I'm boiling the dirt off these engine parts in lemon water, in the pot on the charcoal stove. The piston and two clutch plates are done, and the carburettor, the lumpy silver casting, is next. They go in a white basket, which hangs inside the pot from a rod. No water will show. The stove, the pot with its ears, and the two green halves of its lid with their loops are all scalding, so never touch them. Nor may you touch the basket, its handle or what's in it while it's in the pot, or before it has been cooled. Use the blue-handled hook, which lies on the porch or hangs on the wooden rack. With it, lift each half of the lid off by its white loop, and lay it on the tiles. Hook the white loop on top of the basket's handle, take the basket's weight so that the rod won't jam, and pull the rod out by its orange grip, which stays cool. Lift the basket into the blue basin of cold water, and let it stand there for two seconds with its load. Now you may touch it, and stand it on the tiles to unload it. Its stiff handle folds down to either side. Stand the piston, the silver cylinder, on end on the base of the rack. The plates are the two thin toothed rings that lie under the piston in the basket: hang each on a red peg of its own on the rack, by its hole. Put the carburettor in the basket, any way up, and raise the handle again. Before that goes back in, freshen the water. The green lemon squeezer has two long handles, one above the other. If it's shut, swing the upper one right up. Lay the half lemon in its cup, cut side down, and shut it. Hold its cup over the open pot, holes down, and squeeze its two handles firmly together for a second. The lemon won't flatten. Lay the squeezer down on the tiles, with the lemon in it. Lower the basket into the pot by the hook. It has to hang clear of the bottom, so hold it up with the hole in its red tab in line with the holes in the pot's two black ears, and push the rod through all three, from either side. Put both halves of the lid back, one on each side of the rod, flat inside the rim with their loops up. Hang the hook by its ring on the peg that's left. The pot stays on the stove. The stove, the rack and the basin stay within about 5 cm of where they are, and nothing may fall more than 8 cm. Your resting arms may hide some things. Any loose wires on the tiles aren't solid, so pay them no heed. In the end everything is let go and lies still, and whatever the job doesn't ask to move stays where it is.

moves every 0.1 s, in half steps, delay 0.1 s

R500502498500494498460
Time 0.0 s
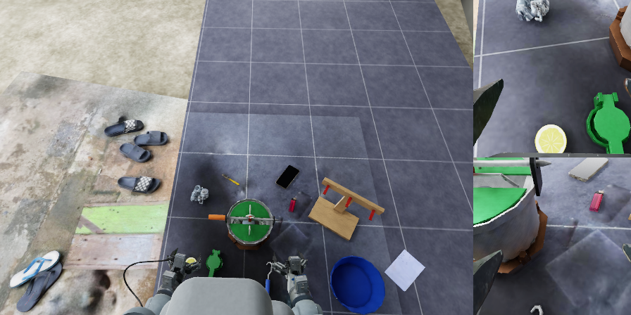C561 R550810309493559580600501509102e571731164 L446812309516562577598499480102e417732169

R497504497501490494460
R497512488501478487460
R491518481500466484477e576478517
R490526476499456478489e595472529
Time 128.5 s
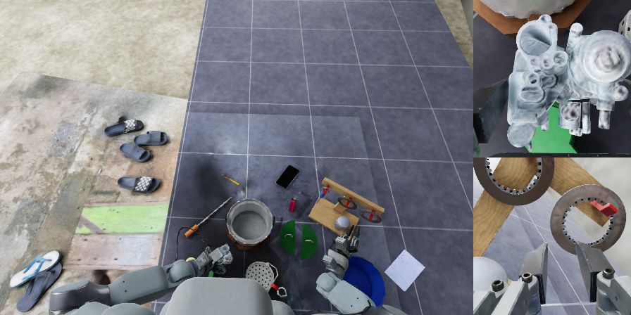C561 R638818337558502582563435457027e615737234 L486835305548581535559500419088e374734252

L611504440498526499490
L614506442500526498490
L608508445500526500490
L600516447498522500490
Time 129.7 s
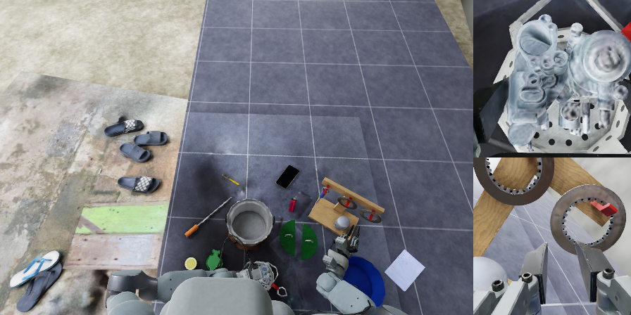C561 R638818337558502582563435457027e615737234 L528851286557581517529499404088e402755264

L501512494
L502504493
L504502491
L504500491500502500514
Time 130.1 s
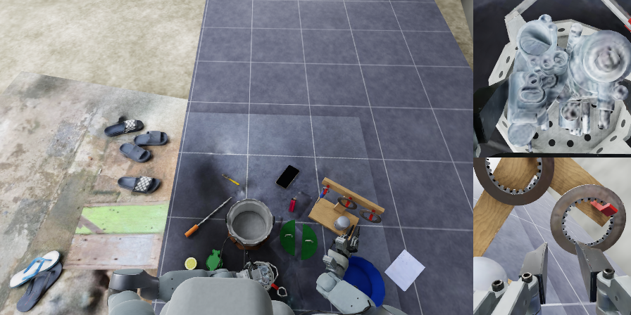C561 R638818337558502582563435457027e615737234 L528853286556581517529500404088e403755264

L502500491500500500514
L502500491500500500512
L499504488498500500505
L497504488
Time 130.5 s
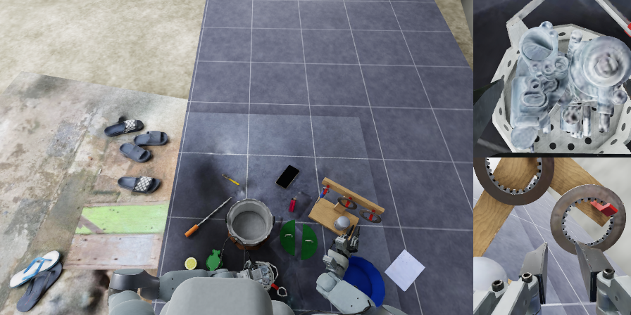C561 R638818337558502582563435457027e615737234 L528853286557580518529500404101e403755265

L497504488
L497506488
L495498487
L493490487
L488472486
L485458487e474480512
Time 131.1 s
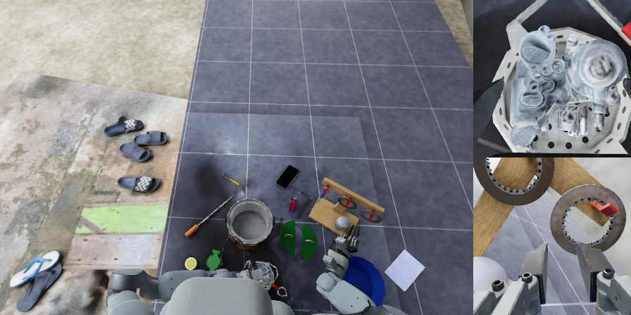C561 R638818337558502582563435457027e615737234 L528851286557580517529500404101e402754265

L485434487e466474514
L484422485
L492424483
L495430489
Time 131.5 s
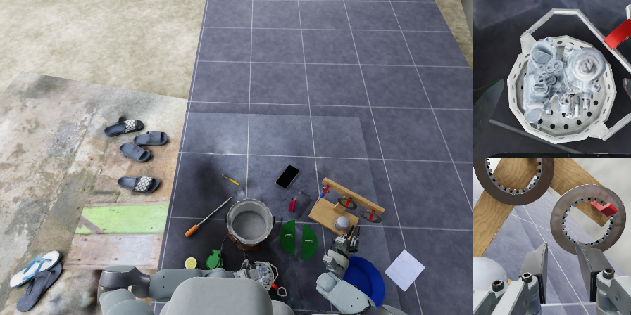C561 R638818337558502582563435457027e615737234 L525838285556581517529500404101e397750267

L496452491
L496472491e492482525
L496490491e498486525
L496500491
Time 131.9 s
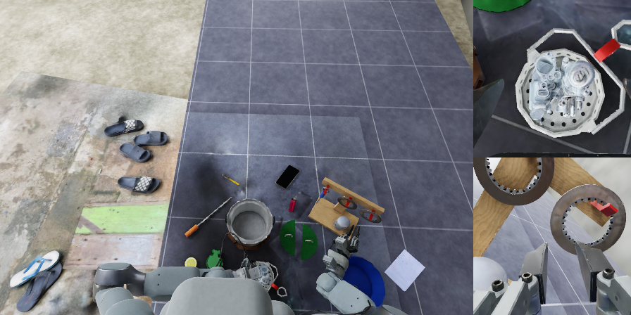C561 R638818337558502582563435457027e615737234 L525829285557580518530500405101e394747268

L495506489
L495506489
L495506489
L495506489
L496506491
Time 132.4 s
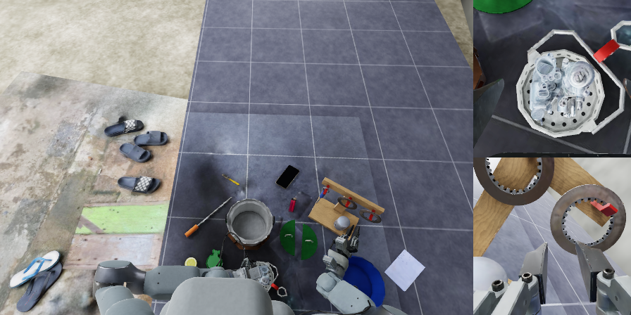C561 R638818337558502582563435457027e615737234 L525828285557580518529500404101e394746270

L496504493
L497504497
L497502497
L497502497
L497502497
L497502497
L497502497
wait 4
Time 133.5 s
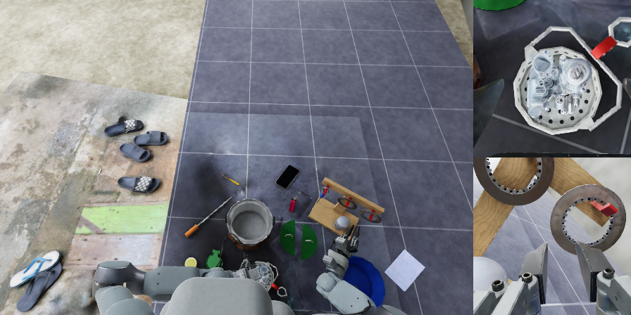C561 R638818337558502582563435457027e615737234 L524829284557581517529500404101e394746270

R488502509497498497540 L493500504504504499460
R477502516496494493540 L485498506508508498460
R445506538492486485533 L466496514520516499460
R424510553489482478514 L455492517530522497467e460446530
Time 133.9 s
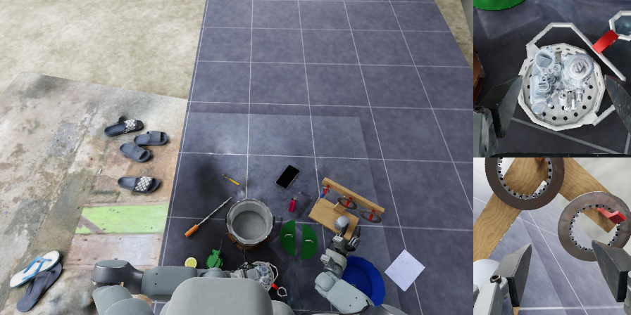C561 R635818339555501583561432460060e614738235 L522829285558580518525504403067e391743271

R401512569485476471505e468534514 L436494517536530497480e447432527
R391514576484474467500e466534514 L425492520543536498489
R396516572484476467500 L420496517543536498500
R393514575481474465500 L421500513543536498500
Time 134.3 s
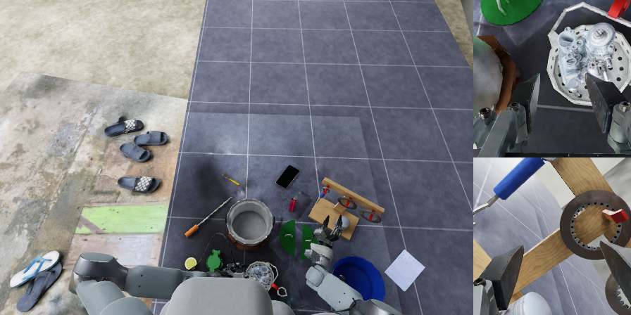C561 R614821353540501592550416479069e609744239 L509827288565572526504531405041e381731274

R389512570481470463500 L420508511543534498500
R385514562480466461500 L416512512545534498500
R393518542478464460500e502492526 L417516504545534498500
R398516529478464460500e511484522 L416522502543534500500e473474472
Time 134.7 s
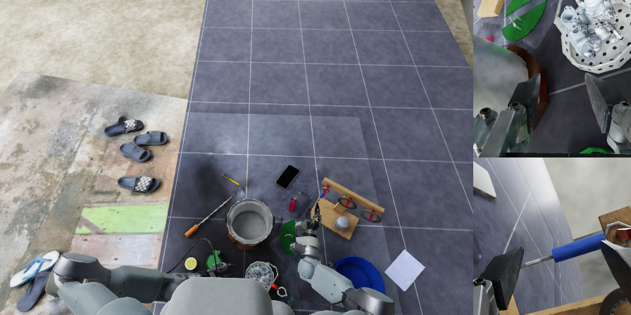C561 R591824366519506598528404501069e606744247 L494827289575559530483560422041e373721271

R414514502476466460500 L416530493543534500500e481486474
R421512488476464460500 L418534491543534500500
R431514463475462463500 L417544479543534500500
R436514447475460463500 L416548475543534500500
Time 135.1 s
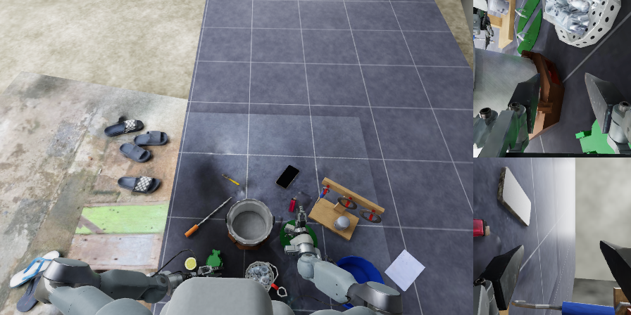C561 R574828366497522598496402521069e612738251 L479830287583548528469582452041e369719268

R448512428475460463500 L414560469543534500500
R454512419475460463500 L417566473543534500500
R459512413477460462500e539438491 L424570475540530503500
R461510415479460464500e534446488 L431566479533526502500
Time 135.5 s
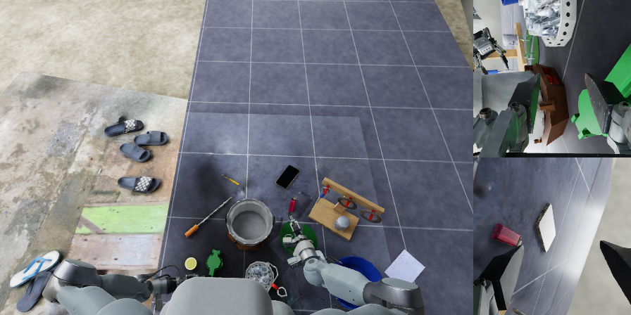C561 R564832352479542588461414532069e620725253 L465840281590538520464593488041e373724267

R464508420481460465500 L453550485523520503500
R465506424485458463500 L467538491515512503500e516530490
R465502432489456464500 L485518497506506501500e506516490
R466504434492454465500 L493510504
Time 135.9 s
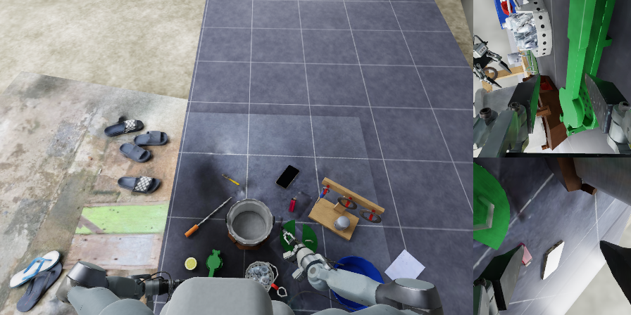C561 R557834336469560574430433525069e626715252 L456848278592535514464593506041e377732267

R473502439498454466500e512476491 L499502506
R475500440502452467500e511480485
R486500431505452470500
R490500422508452471500
